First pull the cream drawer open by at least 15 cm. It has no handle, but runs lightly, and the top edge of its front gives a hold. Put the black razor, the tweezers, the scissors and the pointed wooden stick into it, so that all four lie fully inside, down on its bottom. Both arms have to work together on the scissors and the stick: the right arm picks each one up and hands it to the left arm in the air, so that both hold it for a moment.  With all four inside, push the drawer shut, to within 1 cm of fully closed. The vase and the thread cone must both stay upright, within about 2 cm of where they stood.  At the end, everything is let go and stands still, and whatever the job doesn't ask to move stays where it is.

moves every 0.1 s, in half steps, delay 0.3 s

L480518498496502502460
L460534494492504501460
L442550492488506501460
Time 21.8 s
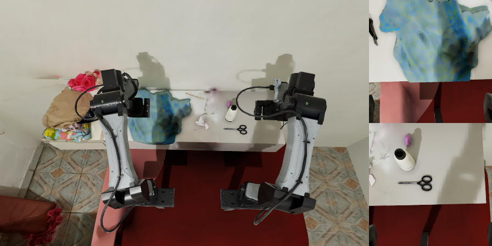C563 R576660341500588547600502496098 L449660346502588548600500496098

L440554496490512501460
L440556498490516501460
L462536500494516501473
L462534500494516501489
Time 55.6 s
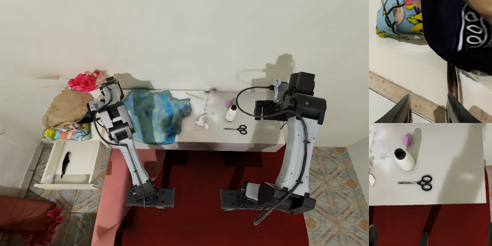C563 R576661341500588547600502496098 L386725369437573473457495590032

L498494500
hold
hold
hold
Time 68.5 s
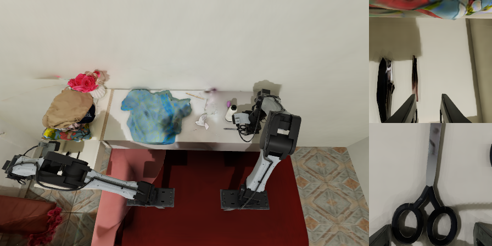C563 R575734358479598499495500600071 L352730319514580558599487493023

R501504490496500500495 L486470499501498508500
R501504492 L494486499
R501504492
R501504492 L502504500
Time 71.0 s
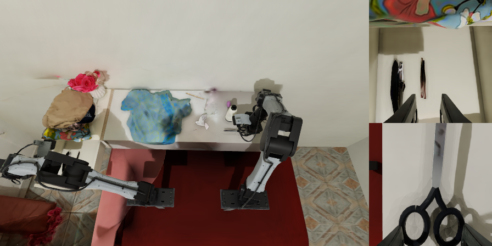C563 R573728351476597490495509599051 L350724319510581558600493494023

R523452530519498494500 L502504500
R523456528519498494500 L502504500
R523456528518498496500 L502504500
R523456528518500496500 L502504500
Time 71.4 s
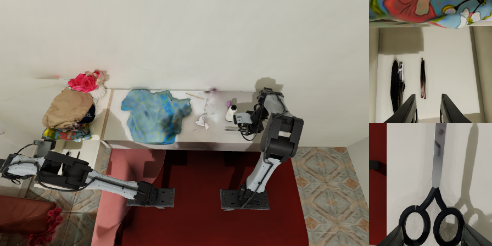C563 R574726351476597490495509599051 L350724319510581558600493494023

R521456528518500496500 L502504500
R516464524515500495500 L502504500
R509480513508498497500 L502504500
R504494504 L502504500
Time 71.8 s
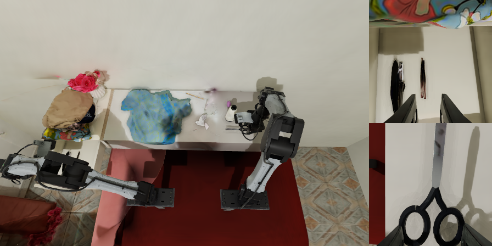C563 R575724353477597493495506600051 L350724319510581558600493494023

L502504500
L502504500
L502504500
L502504500
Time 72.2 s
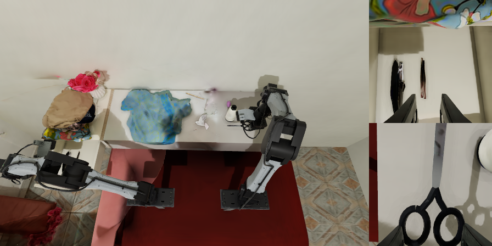C563 R577721355479598498495501600051 L350724319510581558600493494023

R501486494500510502500 L518494502500496496513
R499472488501520506500 L534482503503490494513
R498452480503534510500 L559458510507482489506
R492438475505544515500 L567414517511474493500
R481440472502550520500 L572384523517470494500
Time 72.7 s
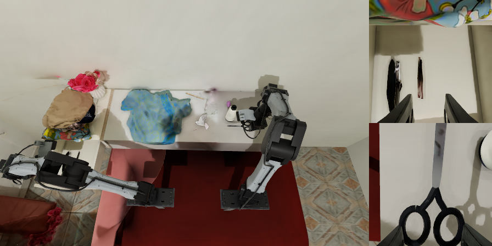C563 R577720354479598497496502600051 L352726318512581558599489495032

R472446473500554524500 L578382528519468492500
R462460478497552528500 L579400532519470486500
R456470482495548532500 L577416534520474482500
R455482484495540530500 L561430532517480486500
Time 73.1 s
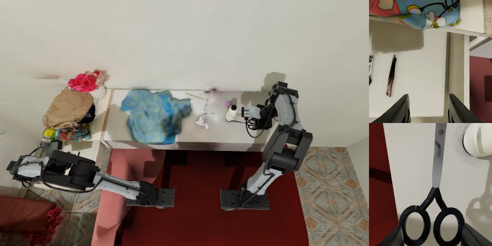C563 R578708351476597507515497599051 L364720318511578561598480508035

R443484490493536533500 L561432534517480486500
R430482497492534539500 L567430539519482486500
R430486499492530537500 L561434536517484488500
R417490506492528541500 L562436540519486486500
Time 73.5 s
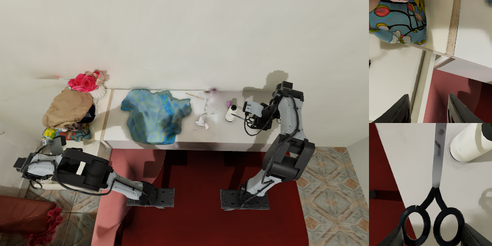C563 R575701350469594514536497593051 L376711321511573568593468519035

R400494512490524543500 L566440543520488482500
R404496513490520541500 L562446540520492482500
R402496513488522545500 L564444544520494482500
R400494514485522547500 L568446549522498480500
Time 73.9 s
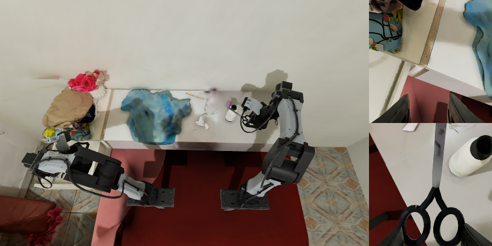C563 R567697351459589519549504587051 L386705326512567573587458525035

R406494511484518545500 L564450546520500482500
R405494511481518546500 L563452550520500480500
R400496512479516548500 L569454555520502478500
R409500505478514544500 L564456548518502480500
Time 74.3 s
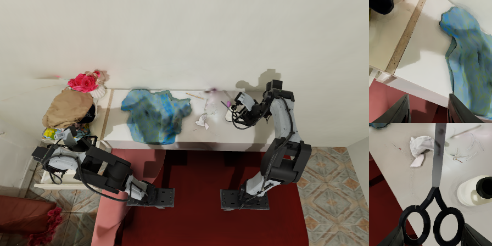C563 R556695355447582522556514582051 L396700332517560578580445524035

R407500505473512548500 L566456549518502476500
R405502509469512549500 L567458553517504473500
R413506504469508545500 L562462546514504475500
R409510501463508547500 L564460546513506471500
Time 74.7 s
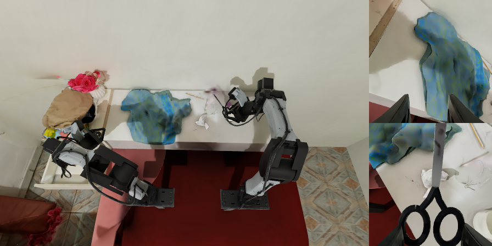C563 R544692359436572525558525577051 L404697340524551582574435519035

R405510505461506548500 L568460549513508469500
R415512502464504543500 L562462540513508473500
R412514497458502544500 L565462538511508471500
R407514501455502546500 L568460543511510469500
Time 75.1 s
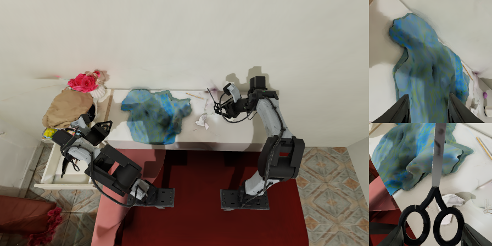C563 R532689364424559526556540573051 L414695350534542584564424512035

R418516496456500540500 L563462536509510473500
R416518492450498541500 L567462535505510468500
R412516497450496541500 L566462541505510468500
R420518492452494536500 L561464532503510470500
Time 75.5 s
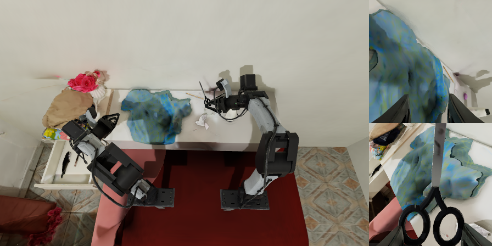C563 R522687367416548523550553569051 L421693356542534584555417506035

R417522488444492535500 L565468530497512466500
R414520494444492537500 L567470537497514466500
R423524490447490531500 L561474532497514470500
R421530486437488528500 L561486532492514463500
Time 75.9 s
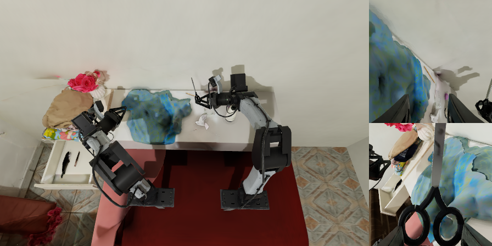C563 R511684371409536519539567562051 L429690364550525583544410500035

R416528494439486528500 L561490536490514463500
R420528492443486525500 L559492532487512465500
R419528490438484522500 L559492532483514464500
R416522498438484520500 L559490536485514464500
